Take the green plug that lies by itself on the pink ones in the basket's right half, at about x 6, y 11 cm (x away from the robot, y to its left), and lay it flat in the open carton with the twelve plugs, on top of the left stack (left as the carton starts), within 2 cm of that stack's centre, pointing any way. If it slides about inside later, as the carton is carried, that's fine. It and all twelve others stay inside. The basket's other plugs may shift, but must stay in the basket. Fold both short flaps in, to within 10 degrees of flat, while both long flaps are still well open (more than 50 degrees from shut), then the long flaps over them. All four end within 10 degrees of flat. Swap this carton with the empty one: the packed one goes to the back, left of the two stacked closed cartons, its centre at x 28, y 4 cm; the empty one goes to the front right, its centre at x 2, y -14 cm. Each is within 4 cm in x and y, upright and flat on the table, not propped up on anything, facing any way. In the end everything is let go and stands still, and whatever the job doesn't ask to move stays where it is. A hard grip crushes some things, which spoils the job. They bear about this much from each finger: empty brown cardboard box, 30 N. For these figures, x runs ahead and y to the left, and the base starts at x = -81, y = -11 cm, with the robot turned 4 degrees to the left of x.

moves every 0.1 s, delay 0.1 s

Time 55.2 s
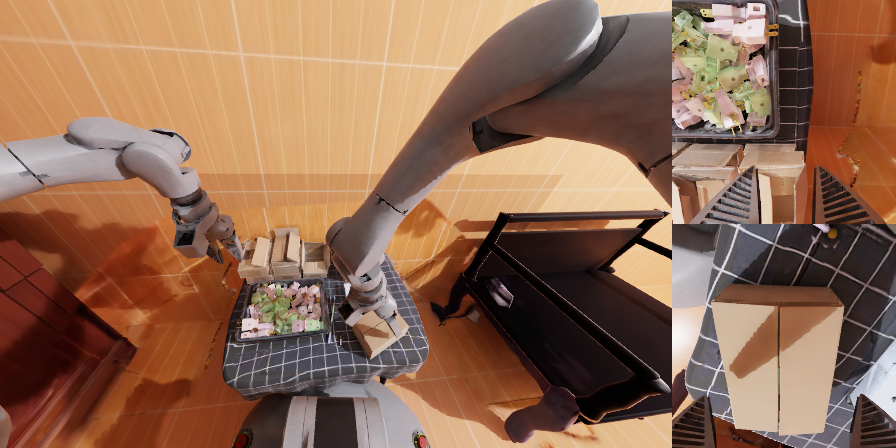C533 R542645337536591521448500586118e556503316 L422610359501596527401505485046e380518270 E500533

R504516499
R504516500
R505516500
R505515500
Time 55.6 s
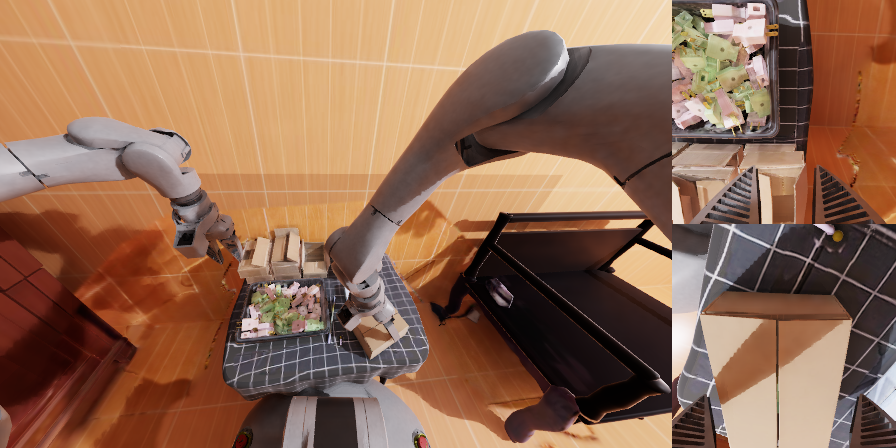C533 R542651337536591521449501586118e556507317 L422610359501596527401505485046e380518270 E500533

R505510499
R505505499
R505502500501501499460
R505501500501501499460
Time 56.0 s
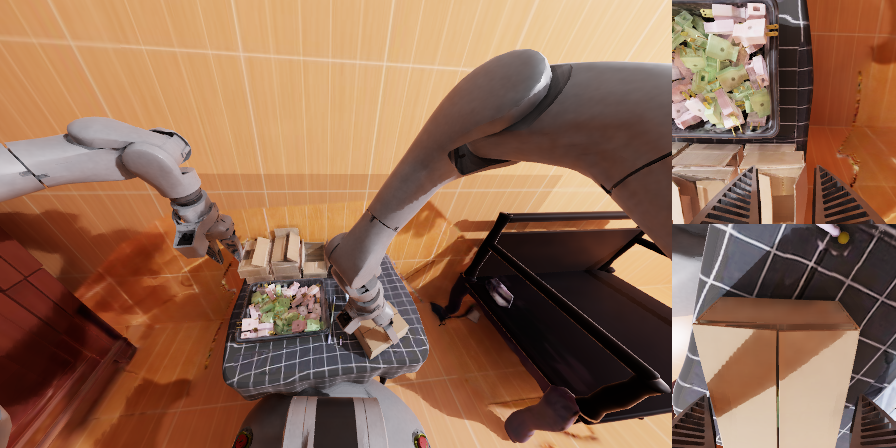C533 R542653337536591521449500586106e555510318 L422610359501596527401505485046e380518270 E500533

R504501500500500500460
R504501500500500500460
R504501499500501500460
R504501499
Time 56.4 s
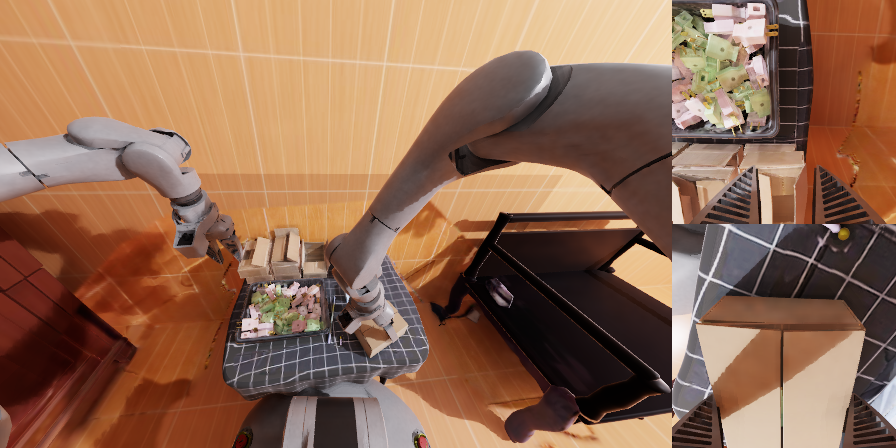C533 R542653337536591521449500586106e556509318 L422610359501596527401505485046e380518270 E500533

R504483501500500499490
R505464502
R509457519500494500490
R515459534501489500490
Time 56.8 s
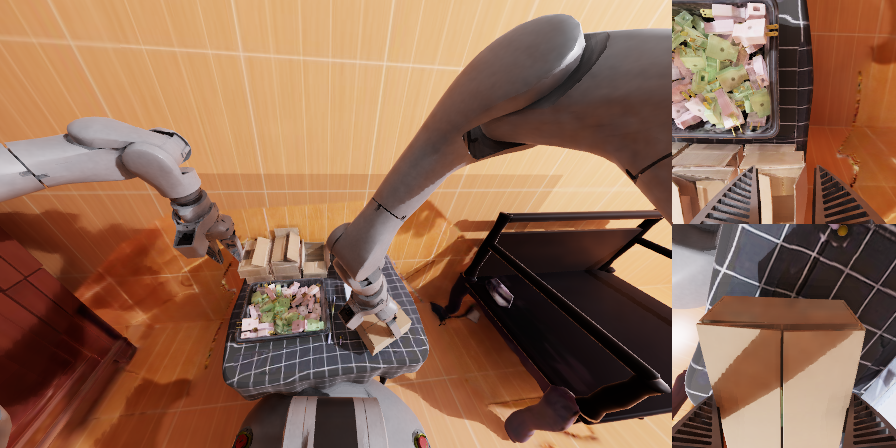C533 R543643339535591522445501584106e559500314 L422610359501596527401505485046e380518270 E500533

R523463540501487500490
R522465542501486500490
R522467543500486500490
R521468543500486501490
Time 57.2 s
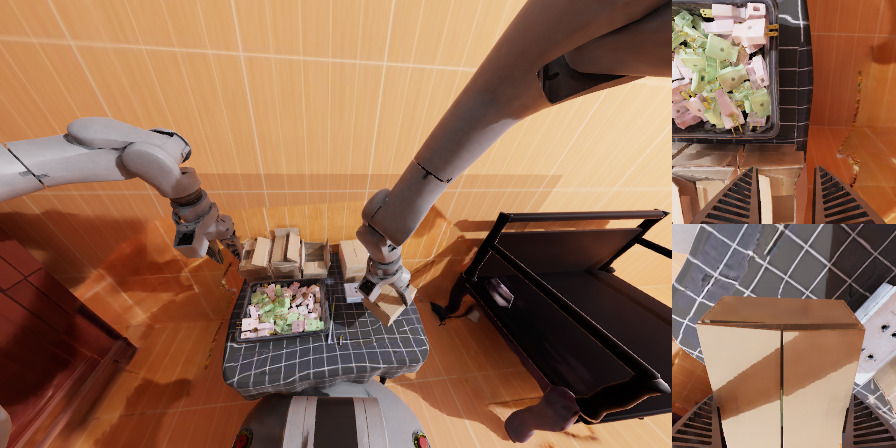C533 R551630355530591529429501570106e568484306 L422610359501596527401505485046e380518270 E500533

R521467543501486501490
R521467543501485501490
R521468543500485501490
R521468543500486501490
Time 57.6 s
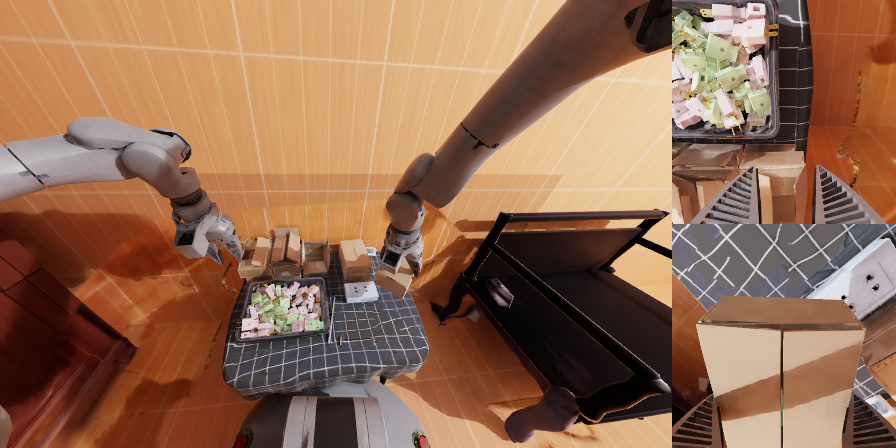C533 R559617372522591535415501552106e579477298 L422611359501596527401505485046e380518270 E500533

R521469543501486500490e535504489
R521469543501486501490e538511493
R520474537500488502490
R519478533499490501490
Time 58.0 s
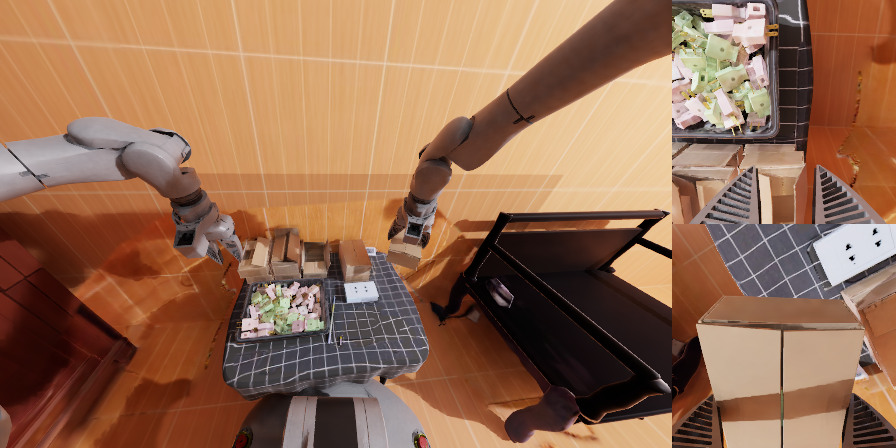C533 R567604389515590540406501533106e589477295 L422611359501596527401505485046e380518270 E500533

R511489518499494501490e516513502
R506500505e513510501
R500505498
R500503499
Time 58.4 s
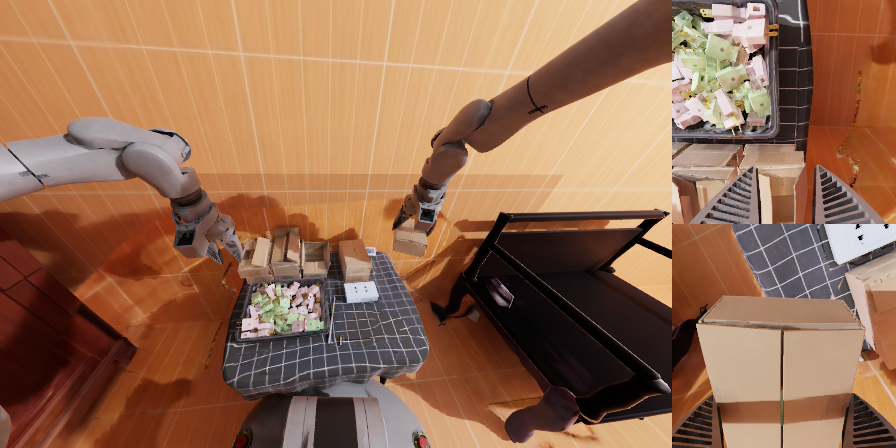C533 R570601393512591541404500528106e594480294 L423611359501596527401505485046e380518270 E500533

R500502500
R500503500
R500502499
hold
hold
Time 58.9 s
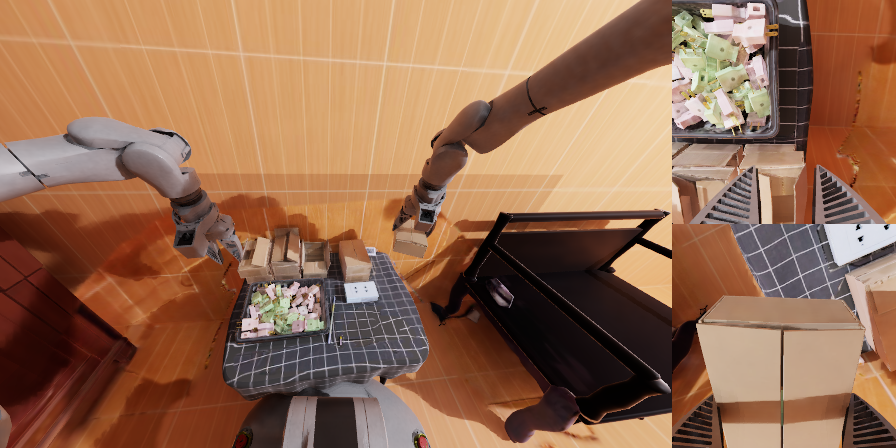C533 R570602393512591540404500528106e594480294 L422611359501596527401505485046e380518271 E500533

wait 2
L504501502e500500502
L516504506499500497500e503501510
L532508511499500495500e507501521
L547512516498500494500e512501531
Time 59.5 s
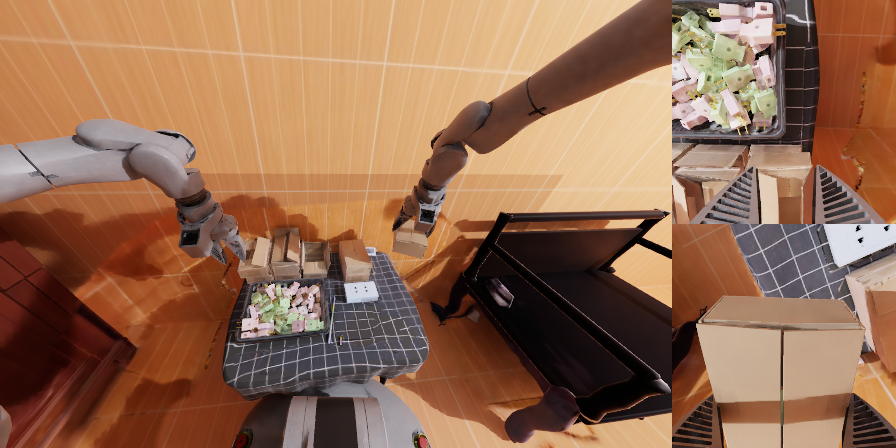C533 R570602393512591540404500528106e594480294 L427612360504597525401507485046e381518274 E500533

L558513521497501494500e519500541
L567514523497501494500e526498548
L574516523497501494500e533495550
L575517523498501496500e541492551
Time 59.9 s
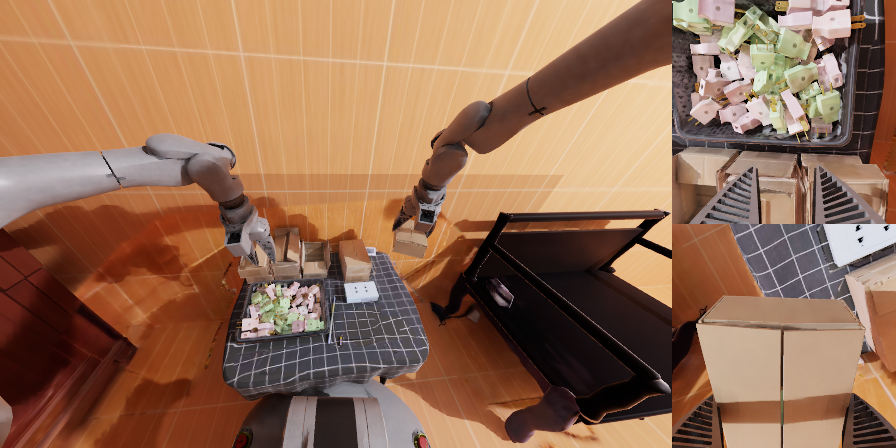C533 R570602393512591540404500528106e594480294 L449619366512597520402515485046e389518289 E500533

L572517524e549489549
L568517526502500502500e555486546
L560516528504500504500e561485540
L553514530506501506500e563484533
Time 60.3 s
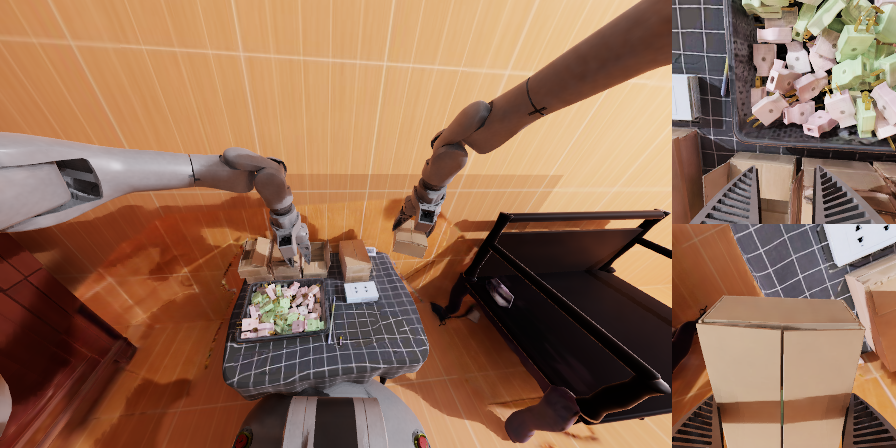C533 R570602393512591540404500528106e594480294 L475628375512597520402515485046e408514307 E500533

L543510533508501507500e563484525
L536506535510500507500e561485518
L529501536511500507500e556486511
L524497535512501506500e549488506
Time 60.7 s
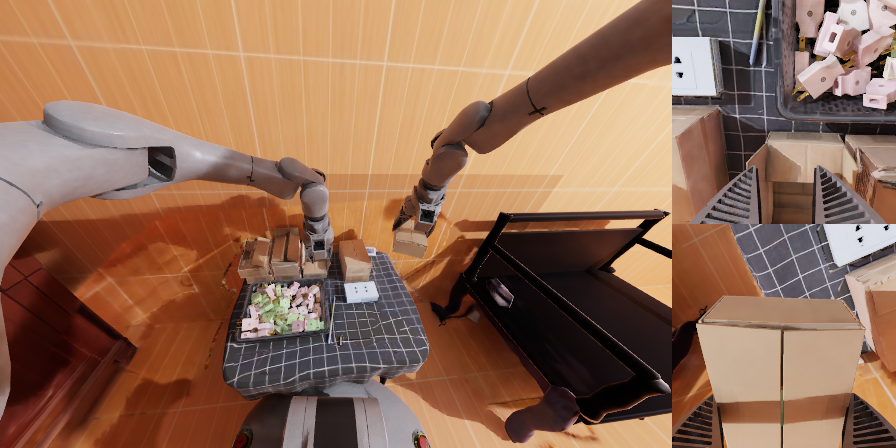C533 R570602393512591540404500528106e594480294 L491634389501595531401506486046e433508317 E500533

L519494531511502505500e540490502
L514492525509501504500e530493500
L509493517505501502500e519496500
L504497507e508498500
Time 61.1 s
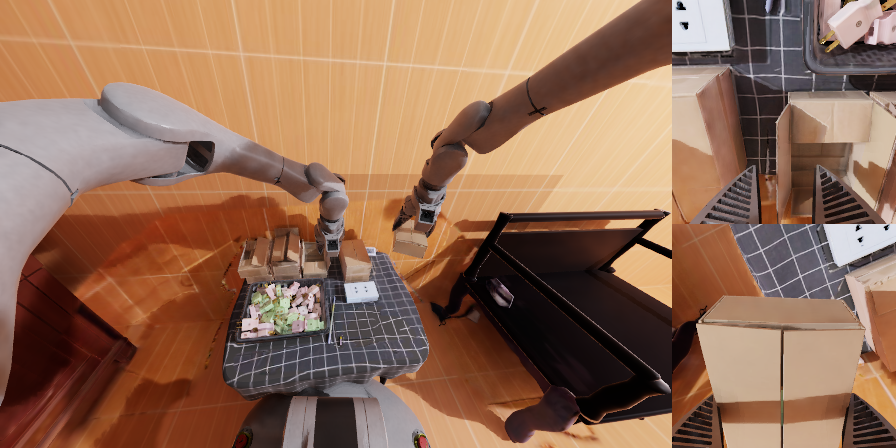C533 R570602393512591540404500528106e594480294 L496632399497591542401502488046e445505318 E500533

L501499502
hold
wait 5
L499505502
L499511504
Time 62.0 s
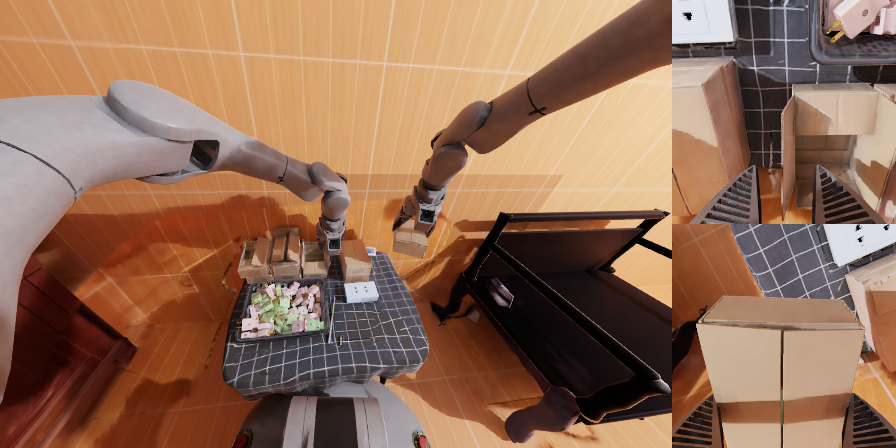C533 R570602393512591540404500528106e594480294 L497632400497590543401502488046e447505318 E500533

L499515504
L499516504500499501500
L499516504
L499516505
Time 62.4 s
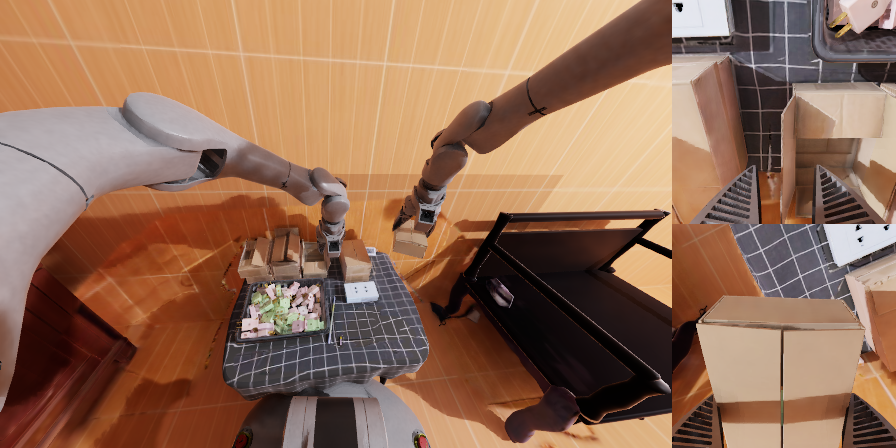C533 R570602393512591540404500528106e594480294 L496637402496590542401502488046e449509319 E500533

L499515505
L499515504
L498516504500501500492
L498516505500500500492
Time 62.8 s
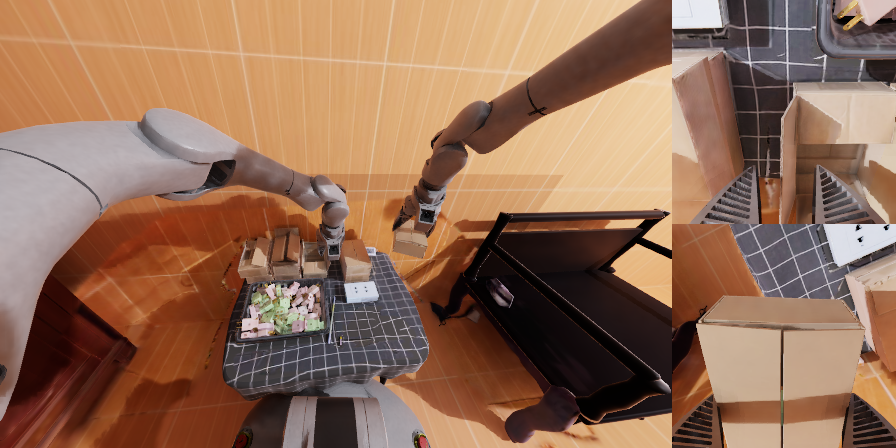C533 R570602393512591540404500528105e594480294 L496642404496590543401502488042e451513319 E500533

L498516505500500500491
L498515504500500500495
L497515504500500501491
L497515505500501501494
